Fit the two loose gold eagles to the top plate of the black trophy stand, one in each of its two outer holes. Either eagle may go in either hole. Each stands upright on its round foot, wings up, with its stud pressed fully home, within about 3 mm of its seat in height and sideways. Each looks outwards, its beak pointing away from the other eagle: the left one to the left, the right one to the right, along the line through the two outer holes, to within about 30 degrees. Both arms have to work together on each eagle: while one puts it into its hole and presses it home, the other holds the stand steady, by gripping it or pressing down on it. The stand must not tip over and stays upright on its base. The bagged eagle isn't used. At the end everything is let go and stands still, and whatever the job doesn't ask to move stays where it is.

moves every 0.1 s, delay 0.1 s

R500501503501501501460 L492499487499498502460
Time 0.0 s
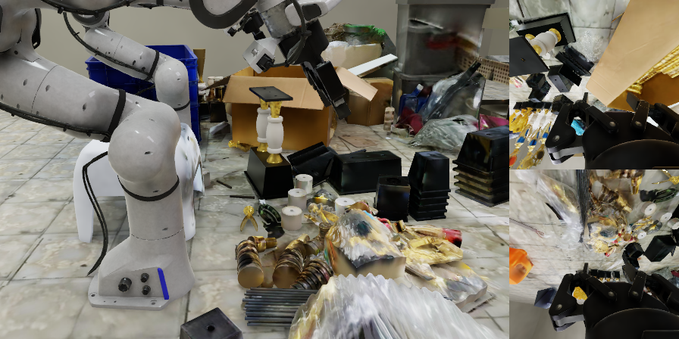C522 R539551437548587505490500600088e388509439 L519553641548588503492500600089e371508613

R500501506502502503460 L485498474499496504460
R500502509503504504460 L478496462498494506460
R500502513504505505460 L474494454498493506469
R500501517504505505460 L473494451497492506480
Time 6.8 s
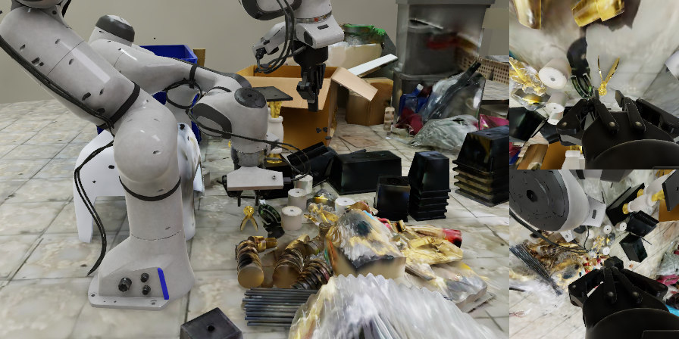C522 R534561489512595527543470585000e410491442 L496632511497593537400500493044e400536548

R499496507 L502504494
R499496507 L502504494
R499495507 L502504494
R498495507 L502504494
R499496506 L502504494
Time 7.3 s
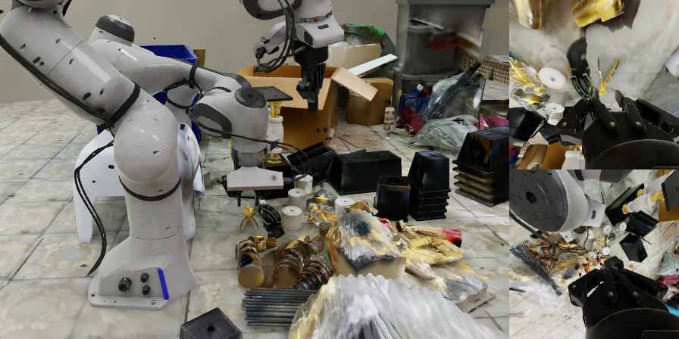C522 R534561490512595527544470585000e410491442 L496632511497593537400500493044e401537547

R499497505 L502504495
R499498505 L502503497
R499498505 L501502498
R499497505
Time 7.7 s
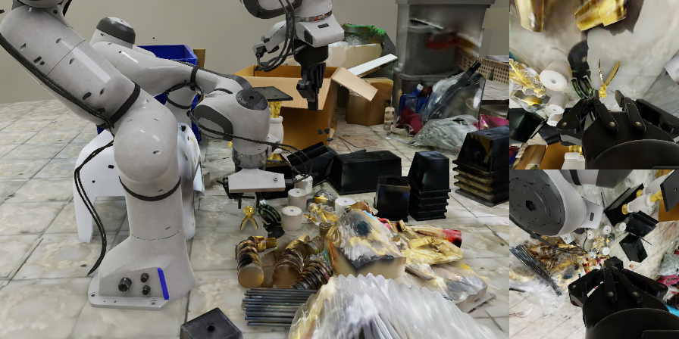C522 R534560490512596527544470585000e410491442 L497633509497593537400500492044e401538547

R499497505
R499497505
R499497505
R499498505
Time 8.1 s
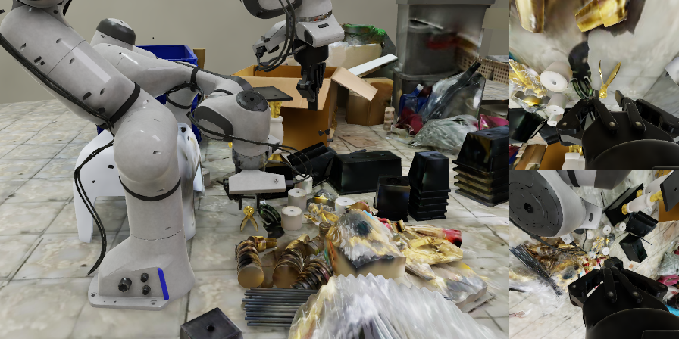C522 R534560490511596527544470585000e410491442 L497633509497593537400500492044e402539546

R499498504
R500499502
hold
hold
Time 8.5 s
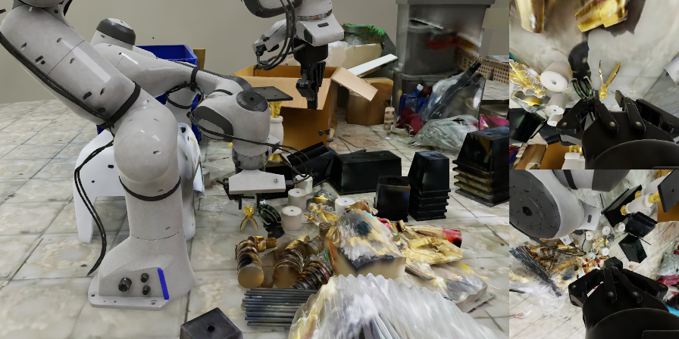C522 R534560491511595528544470585000e411491442 L497633509497593537400500492044e402539546

L499508507500499500489
L499515511500498500489
L499517513500498500491
L501519513
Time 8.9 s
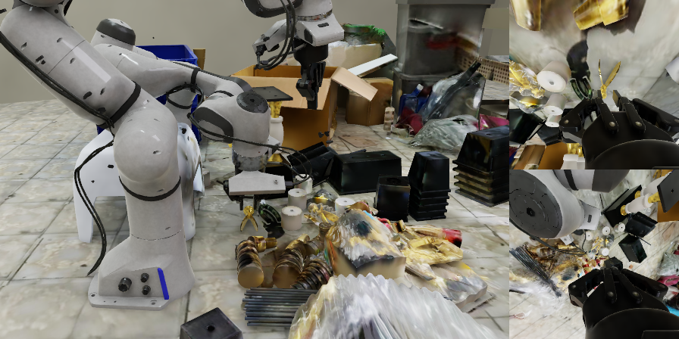C522 R534560491511595528545470584000e411491442 L496635510496593537400499491033e401539546

L503519511
L505518510
L505514508
L506512507
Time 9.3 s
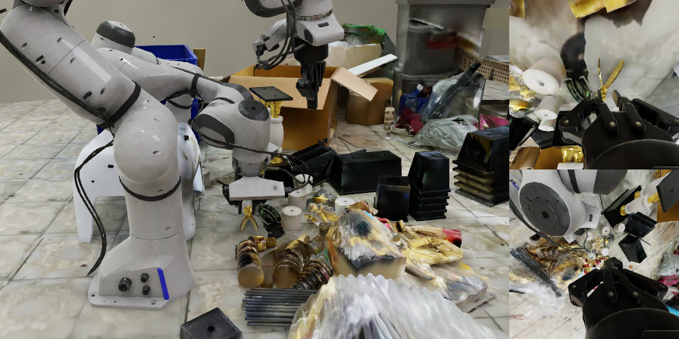C522 R534560491511595528545470584000e411491442 L495639513494592538401498489033e401540546

L506511506
L505512506
L505513506
L506513507
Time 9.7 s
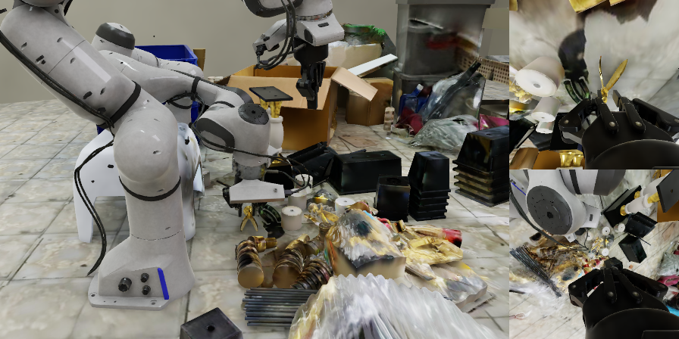C522 R534560491511595528545470584000e411491442 L495642514494592538401498488033e401541546

L506510506499502498500
L506507505499502498500
L506505504499502498467
L506504503499503498467
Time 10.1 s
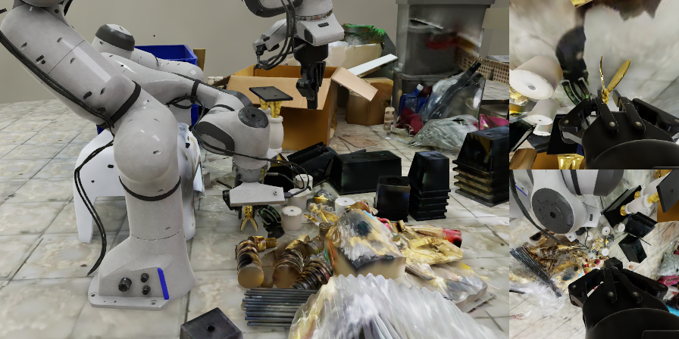C522 R534560491511595528545470584000e411491442 L495644515494592538401499487032e401542546

L506504503499503498470
L506504503499503498480
L506504503499503498484
L506504503499503498484
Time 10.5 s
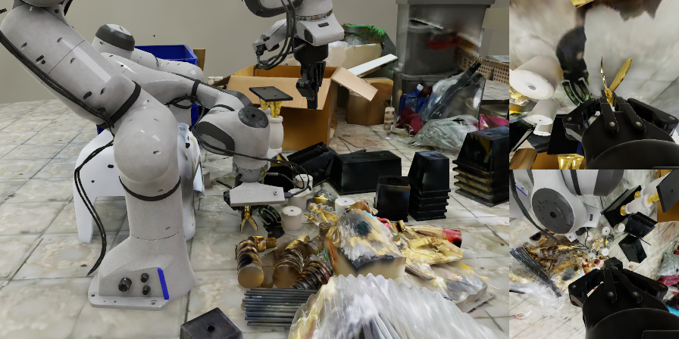C522 R534560491511595528545470584000e411491442 L495644514494592538401499488017e401542546

L505504503499502499484
L503504503
L502504503
L502504503
L502504503
L502504503
L501504503
L501504503
L501504503
L501504503
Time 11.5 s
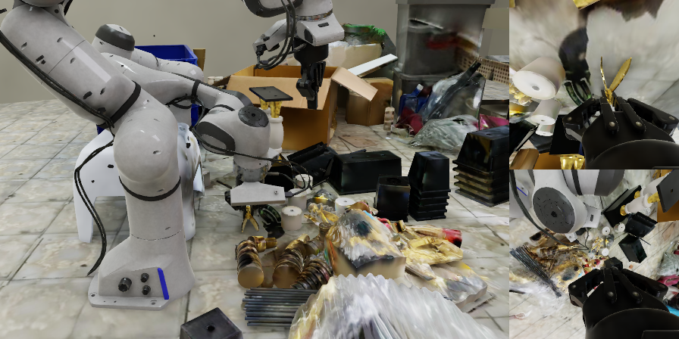C522 R534560491511595528545470584000e411491442 L496644514495593537401499489017e400542546

L501504503
L501504503
L501504503
R498501506502502502500 L500489502499502497490
R496502513504505505500 L498474501498503495490
R495504518505507507500 L495460500497504494490
R497503514504505506500 L493462500497504495490
R496503518504506506500 L489458503496505494490
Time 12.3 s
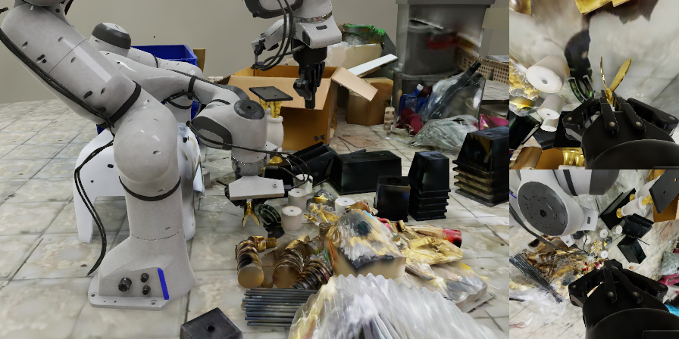C522 R533560494508595531550469581000e412490443 L497639514500594535401503491017e397541548

R495503523505507507500 L486455506495506493490
R493503529506508508500 L485450509494507491490
R494502523504506507500 L485460510495506493490
R494502525505506507500 L483460512494507493490
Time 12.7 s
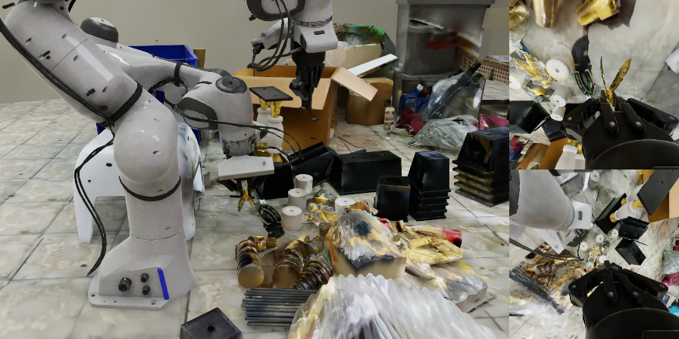C522 R532561500504593535557469576000e414489443 L495627513510595529401511495017e388538554

R493501527505506507500 L483459515494507493490
R491501532506507508500 L483454516493508492490
R493501525504506507500 L485463515494507494490
R493500526505506507500 L484464516494507494490
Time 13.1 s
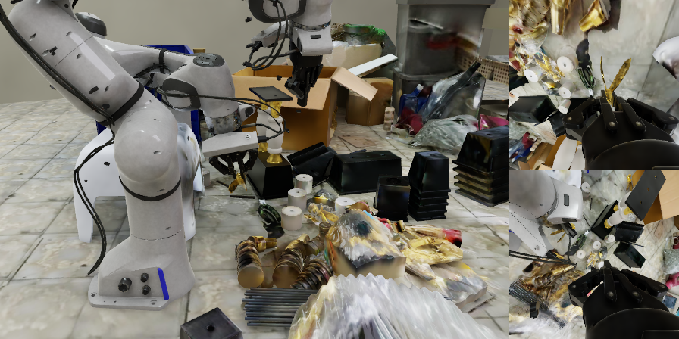C522 R530562508500592540564469570000e416488444 L491615514520596520402520501017e377535564

R493499527505507508500 L484463518493508494490
R492499530506507509500 L483458519492508493490
R493500524504506507500 L485466517494507494490
R493500525504506507500 L485466519493507494490
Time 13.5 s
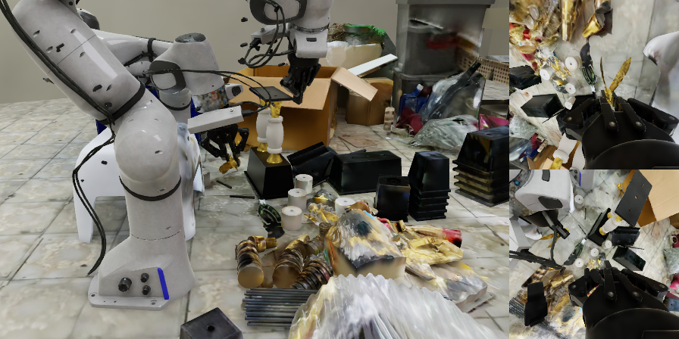C522 R528561515496589545571471564000e418487444 L487604516527596510404527505017e369533575

R492499527505507507500 L486464521492507494490
R492498530506507508500 L487459523491508493490
R494499524504506506500 L489468520493507495490
R495499524504506507500 L489468521492507495490
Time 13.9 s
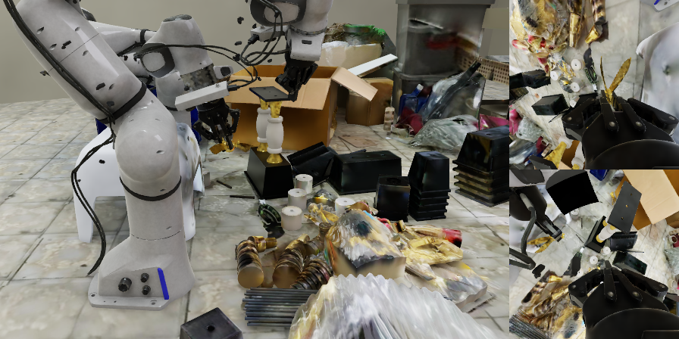C522 R525561522492586550577473558000e420487445 L483593519532595499406532509017e362531588

R495499526505507507500 L489466523491507496490
R494499529506508508500 L489461525489507496490
R496500523504506506500 L490470521492506497490
R496500524504507506500 L490471523491506498490
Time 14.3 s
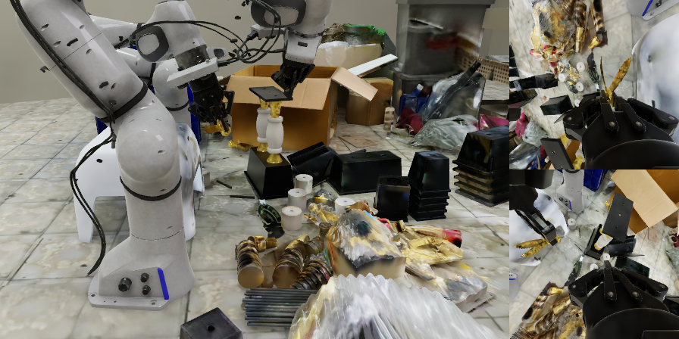C522 R523560529488583555582477553000e422486445 L480582524535593487408537511017e358532600

R496499526505508507500 L492470526490506499490
R495499530505509508500 L492464530488507500490
R497500523504507506500 L493474525491506500490
R497501523504507506500 L492476528491506502490
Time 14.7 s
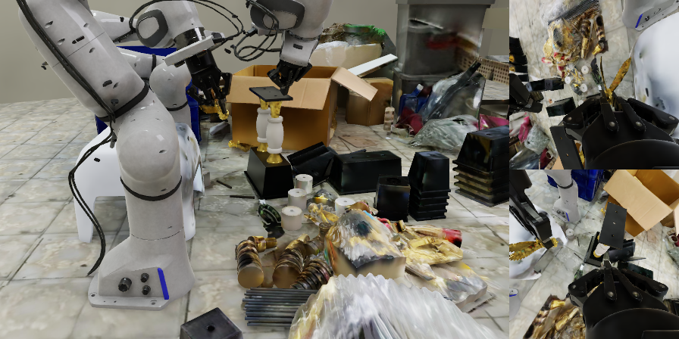C522 R520559536485579560587481546000e424485445 L479572529536590474409540512017e356534610

R497501525504507507500 L493477532490505504490
R496501528505508508500 L494472537488506505490
R497502523503507506500 L494480531492505504490
R497503523504507507500 L496483533492504506490
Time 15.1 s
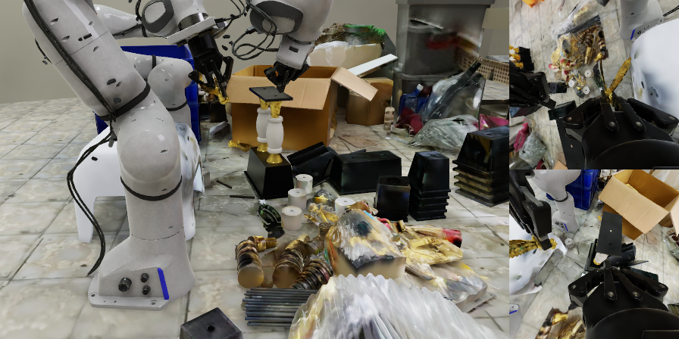C522 R518559542483575564590486541000e426485445 L480562536533586460409540510017e355535617

R496503525504508508500 L498484536491504507490e502495523
R495504528505509509500 L501481541489504508490e504491521
R495509530505509509500 L505483544488504510490
R495514530505509510500 L507486544488504511490
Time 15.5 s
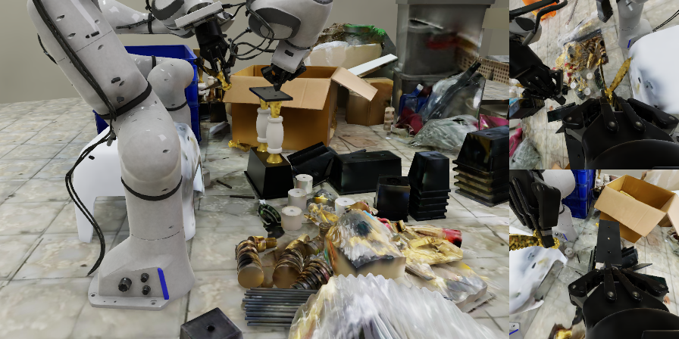C522 R516559549480569569594492534000e429484446 L481554546528581448407536507017e355534622

R495518528504509510500 L509489543488504511490
R498520519502507507500 L514493543488503512490
R500519510500506503500 L519495544488502512490
R501517503499504501500 L521497543489501513490
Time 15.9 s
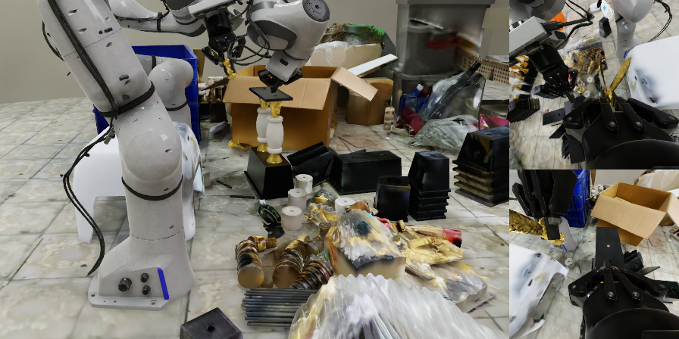C522 R515562557478564574596500528000e433483447 L485548557521573435405530503017e357529625

R501516500499503500500 L523500543489501513490e528450489
R500517499 L525502542489501514490e534446490
R500518498 L526501542489501513490
R500523498499502498500 L529503542488501513490
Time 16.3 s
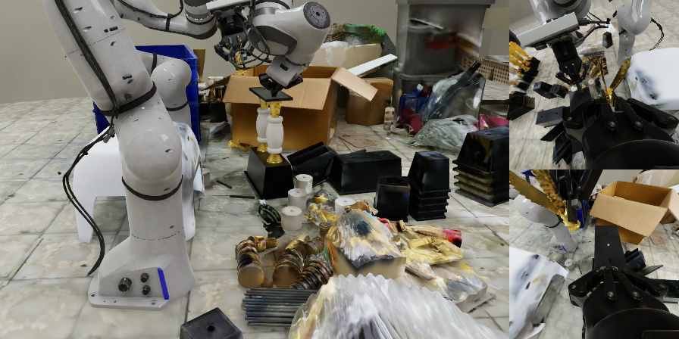C522 R515565558478563574596502527000e436483448 L493547569516564425402521496017e363519624

R500526498500501497500 L529505540488501513490
R500529497499501497500 L527508537489501512490
R499531496498501497500 L521508529492502511490
R498531494497500497500 L518511523494503509490
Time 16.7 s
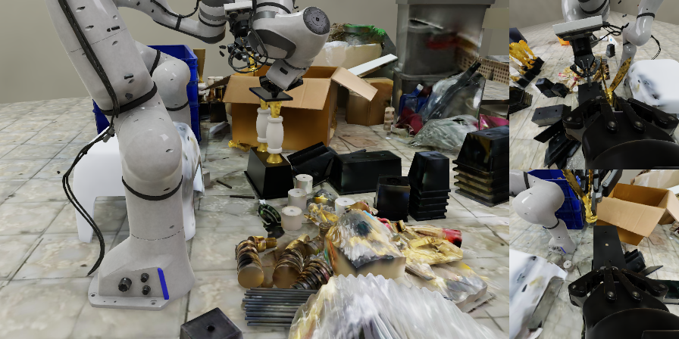C522 R515566559479561576597502526000e437482449 L502548579514553416401511490017e372507624

R497531493496500497500 L514512517495503507490
R497531492496500497500 L511512513495503506490
R497531492496500497500 L509510510495503505490
R497531492496500497500 L507508507494503505490
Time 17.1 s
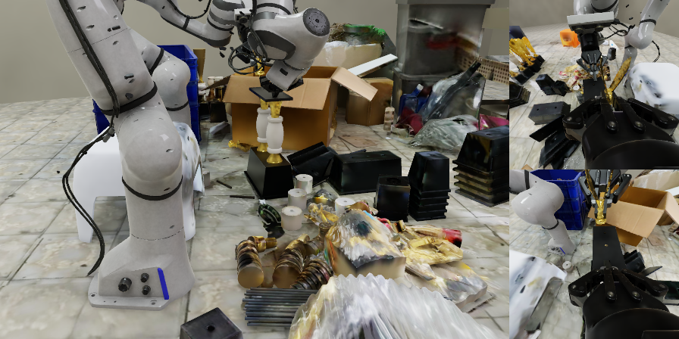C522 R516566560479561577597501525000e437482449 L507551585513549414401506488017e380499626

R497531492495500498500 L506505505494503504490e526482501
R497531492495500498500 L505504504495503503490e525483501
R497531492495500498500 L505503504495503503490
R497531492495500498500 L505503505495503503490
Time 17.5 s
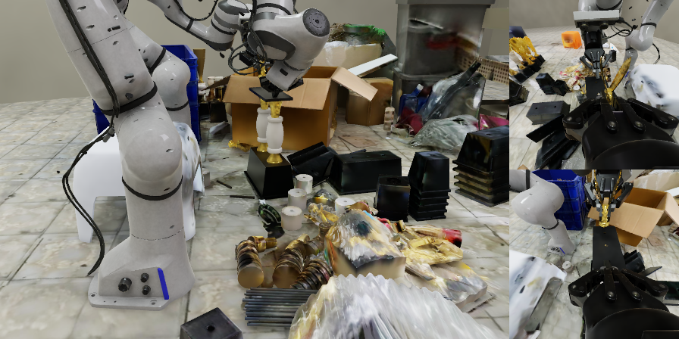C522 R516566560479560577597501526000e437482449 L509554586512546412401503488017e385496626

R497531492495500498500 L503502504495503503490
R497531492495500498500 L501501503496503503490
R497531492495500498500 L499499501497504502490
R497531492495500498500 L498498500498504502490
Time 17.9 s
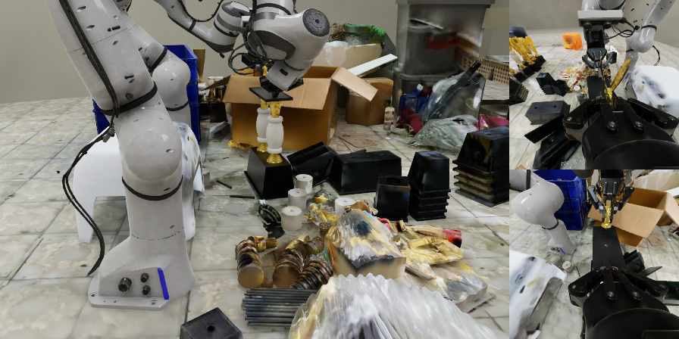C522 R516566560479560577597501526000e437482449 L511555587512544411401501487017e388494627

R497531492495500498500 L497497500498504501490
R497531492495500498500 L497497500498503501490
R497531492495500498500 L497497500498503501490
R497531492495500498500 L497497500498503502490
R497531492495500498500 L497497500498503502490
R497531492495500498500 L497497500498503502490
R497531492495500498500 L497498500498503502490
R497531492495500498500 L497498500498503502490
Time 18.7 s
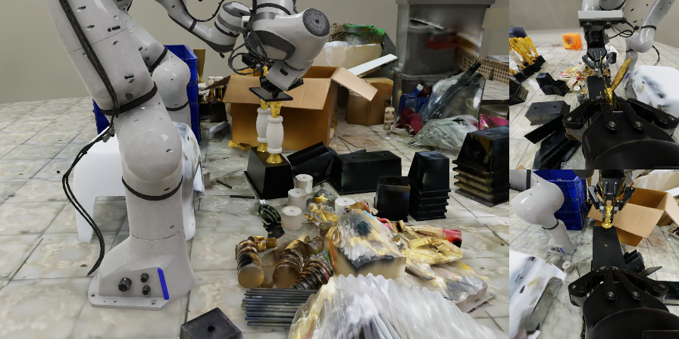C522 R516566560479560577597501526000e437482449 L511555587512543411401501488017e389493627

R497531492495500498500 L498498500499503501490
R497531492495500498500 L498499500
R497531492495500498500 L498499500
R497531492495500498500 L498499500
R497531492495500498500 L498499500
R497531492495500498500 L498499500
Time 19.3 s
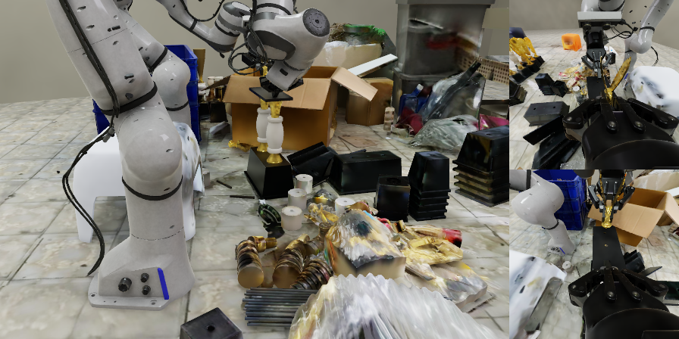C522 R516566560479560577597501526000e437482449 L511555587511543410401501488017e389493627

R497531492495500498500
R497531492495500498500
R497531492495500498500
R497531492495500498500
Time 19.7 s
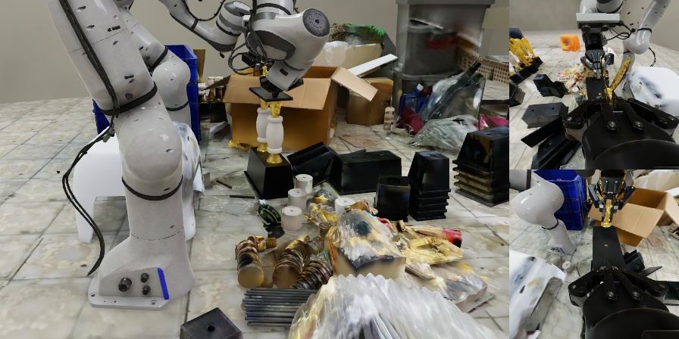C522 R516566560479560577597501526000e437482449 L511554587509542410400500490017e391492627

R497531492495500498500
R497531492495500498500
R497531492495500498500
R497531492495500498500 L499505501
R497531492495500498500 L499509501
R497531492495500498500 L498515501
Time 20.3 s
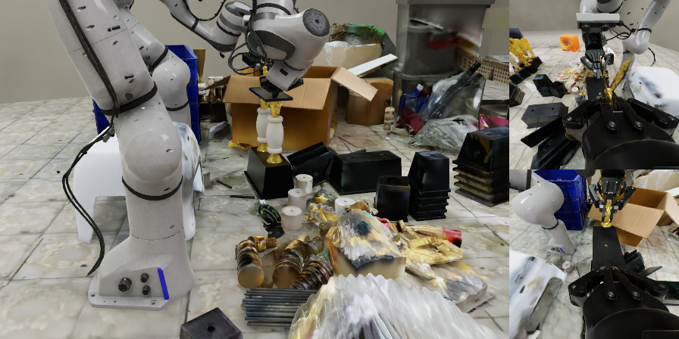C522 R516566560479560577597501526000e437482449 L511554587509542410400500490017e391492627

R497531492495500498500 L498520501
R497531492495500498500 L498523500
R497531492495500498500 L498524500
R497531492495500498500 L499525500
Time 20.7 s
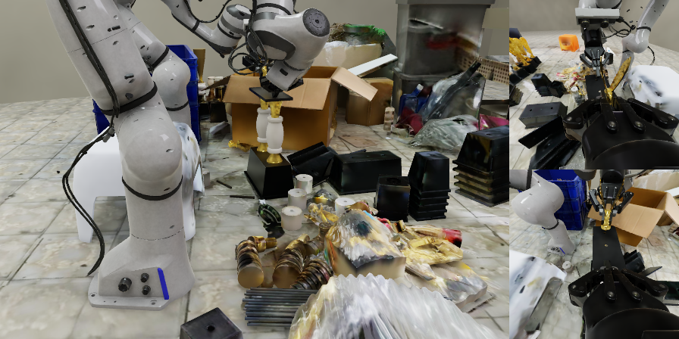C522 R516566560479560577597501526000e437482449 L510558588508541409400500491017e393491627

R497531492495500498500 L500524500
R497531492495500498500 L500523499
R497531492495500498500 L500519499
R497531492495500498500 L499519497
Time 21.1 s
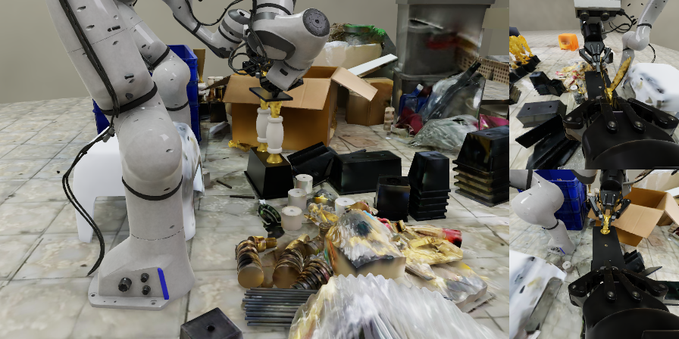C522 R516566560479560577597501525000e437482449 L510562588508541409400500492017e395490627

R497531492495500498500 L500520497
R497531492495500498500 L499521497
R497531492495500498500 L499522497
R497531492495500498500 L499522497e505497497
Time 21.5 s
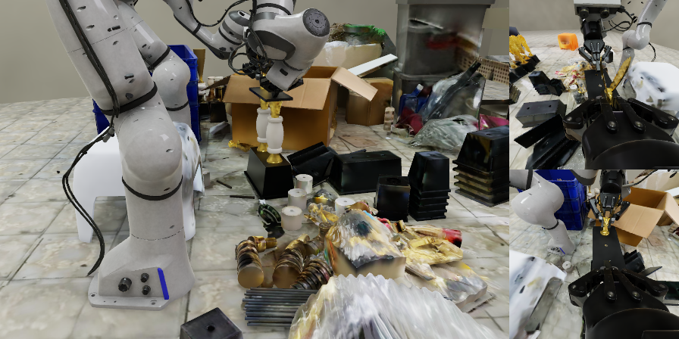C522 R516566560479560577597501525000e437482449 L510563588508541409400500492017e396490627

R497531492495500498500 L499522497e506497497
R497531492495500498500 L499522497
R497531492495500498500 L499522497
R497531492495500498500 L499522497
R497531492495500498500 L499522497
R497531492495500498500 L499522497
R497531492495500498500 L499522497
R497531492495500498500 L499522497
R497531492495500498500 L499522497
R497531492495500498500 L499522497
R497531492495500498500 L500514499
R497531492495500498500 L500506500
R497531492495500498500 L500504500
R497531492495500498500 L500501500
R497531492495500498500 L500501500502498501524
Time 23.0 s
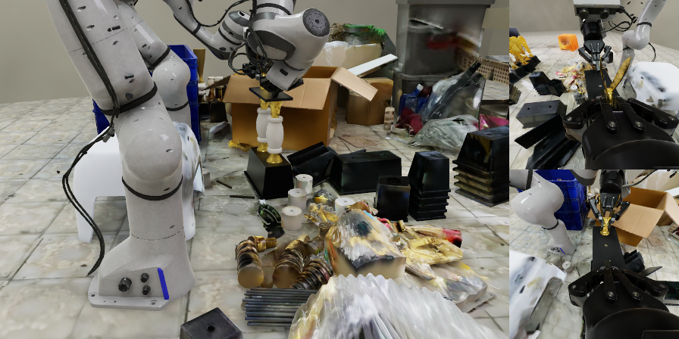C522 R516566560479560577597501525000e437482449 L510563588508541409400501492017e396490627

R497531492495500498500 L500501500502498501524
R497531492495500498500 L500501500502498501524
R497531492495500498500 L500501500502498501514
R497531492495500498500 L499501499502498501505
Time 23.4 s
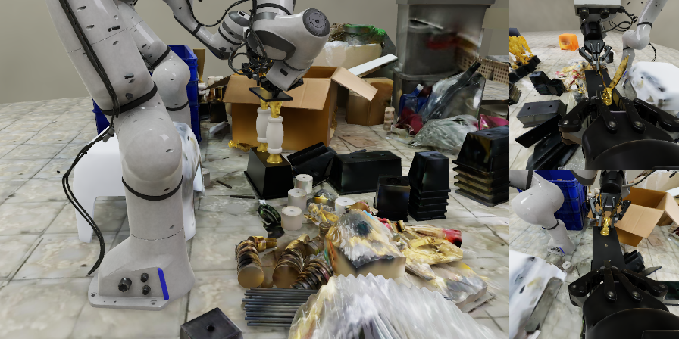C522 R516566560479560577597501525000e437482449 L511563588508541409400501492038e396490627

R497531492495500498500
R497531492495500498500
R497531492495500498500
R497531492495500498500
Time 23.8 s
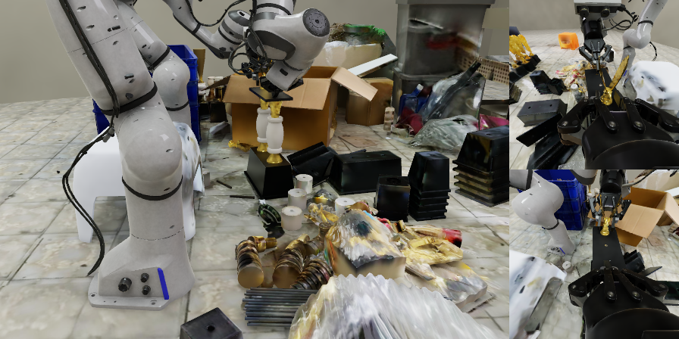C522 R516566560479560577597501525000e437482449 L511563589508542410400501491040e396490626

R497531492495500498500
R497531492495500498500 L499502499
R497531492495500498500 L500503499
R498516495495500498500 L499500507
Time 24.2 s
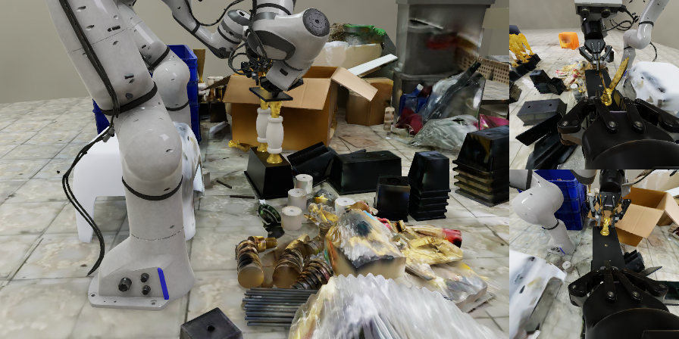C522 R516566560479560577597501525000e437482449 L510563588509543410400500490040e395490626

R500502498495500498500 L499497514
R500494500495500498500 L498496518
R500486500495500498500 L496493527
R500480499496500498500 L494490533
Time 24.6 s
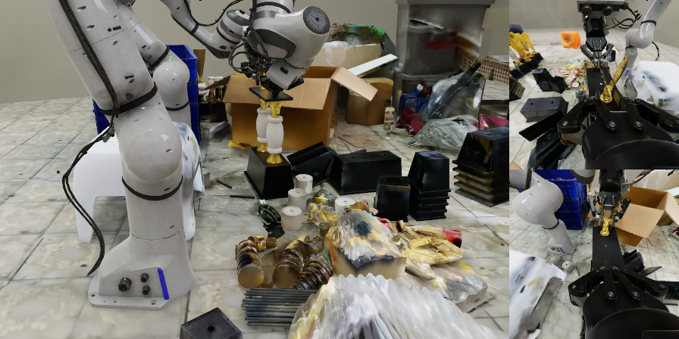C522 R516565560479561576597501526000e437482449 L511563591511543410401500488040e394490625

R487482500497499496500 L496489537499506500460
R475485500498498494500 L499490538499509499460
R462493504498497493540 L504498529500513499463
R454500507497496492540 L509506520501515499474
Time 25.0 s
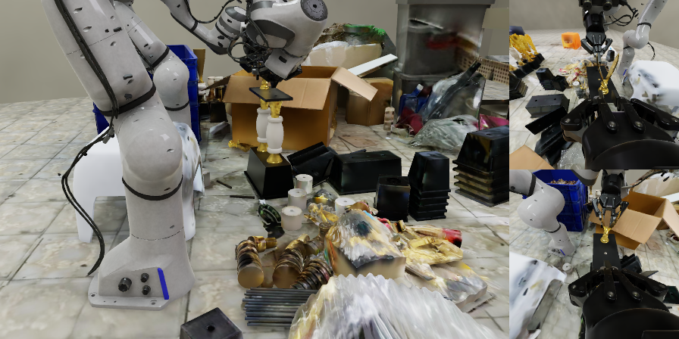C522 R514559563479562576596498528001e434483448 L509560600510542410401501490021e395490626

R457505506497497493540 L511510512501515499484
R459510507497498493532 L513509502501516500495
R461514508497498494522 L514506497500516501500
R466515507497499494513 L513503496500515502500
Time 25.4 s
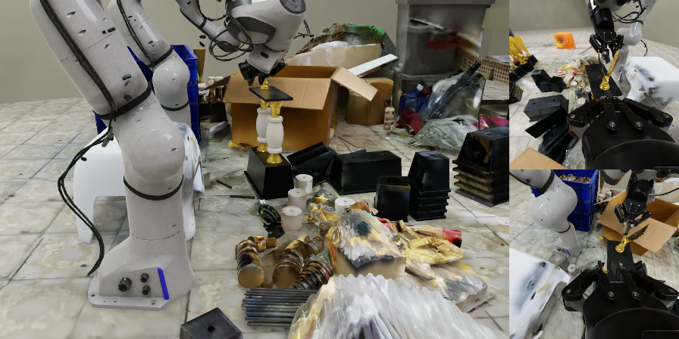C522 R500559568477564573593493535035e428484446 L511561602501543410400501499000e405486628

R467519509497499495500 L512505493499514501500
R467521510496499495500 L510508491499514501500
R471521509496499496500 L508509491498512500500
R472524511496500496500 L506510495498509500500
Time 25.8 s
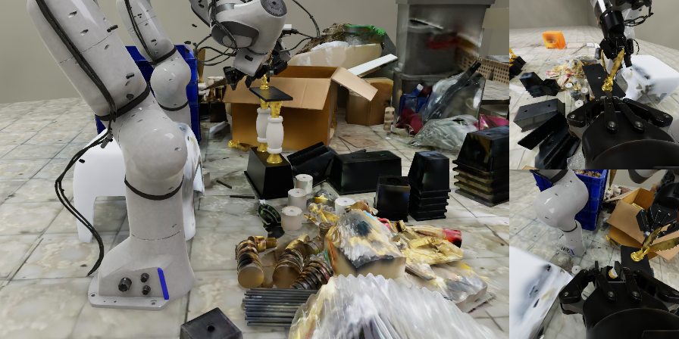C522 R489563573476567570591491540044e426485445 L513563598491544411400499510000e414484629

R474528514496500497500 L505510498498506500500
R477529513496500497500 L505508501498505499500
R479533516495500498500 L505509501498504499500
R481535519495500498500 L505511502498504499500
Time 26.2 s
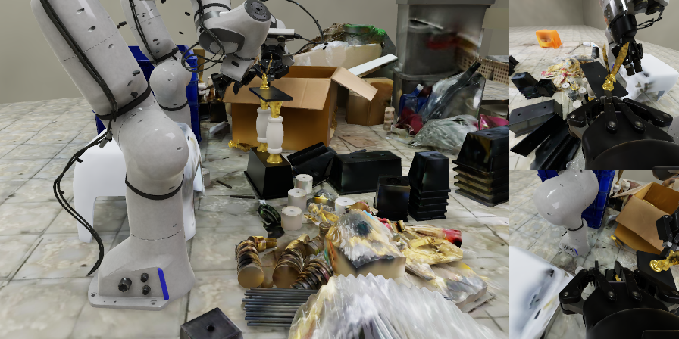C522 R480570577475570567590491543044e426485447 L514566597487544411401498513000e419483629

R485531520496501498500 L505511502498503499500
R488533524497501498500 L505519502498503499500
R490535527497502498500 L505527502498503499500
R493531525498502499500 L505530502498503499500
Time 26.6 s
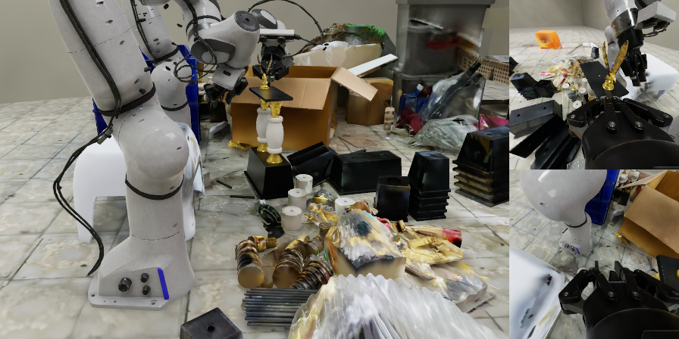C522 R474579582476573563589491544044e432484452 L514566597487543411401499514000e420483629

R496533527498503499500 L505530501
R499535530498503499500 L505531501
R501533528498503498500 L505531501502503500500
R503536530499503498500 L504531501503503500500
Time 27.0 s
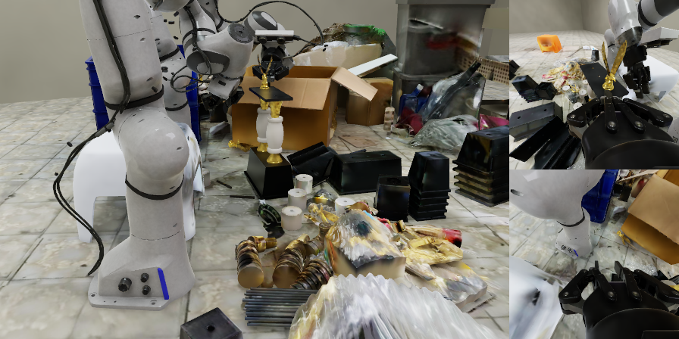C522 R471588589478575563590492542044e444483459 L514566597487540409401500514000e421483629

R505537533500504498500 L504531501503503500500
R505535532500503498500 L504531502503503500500
R506537534500503497500 L504531502503503500500
R508538537501504497500 L504531502503503500500
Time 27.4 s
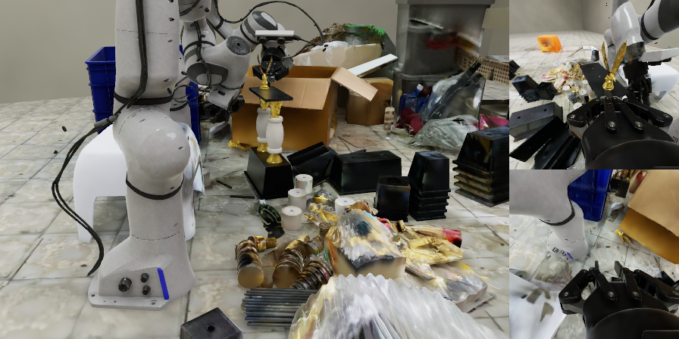C522 R472596597480575563592491539044e460486468 L514566597487540409401500514000e421483629

R509536534501504496500 L504531502503503500500
R511537536502505496500 L504531502503503500500
R513538538503505495500 L504531502503503500500
R513534534503503494500 L504531502503503500500
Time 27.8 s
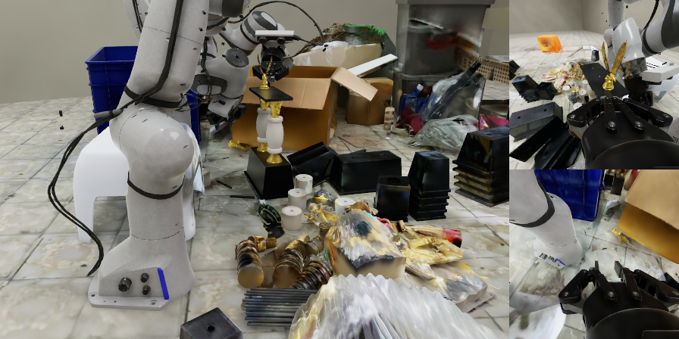C522 R475604606484574566594490533044e474494478 L514566597487540409401500514000e421483629

R513535537504503494500 L504531502503503500500
R514535539504504493500 L504531502503503500500
R511530534504503494500 L504531501503503500500
R511531536504503493500 L504531502503503500500
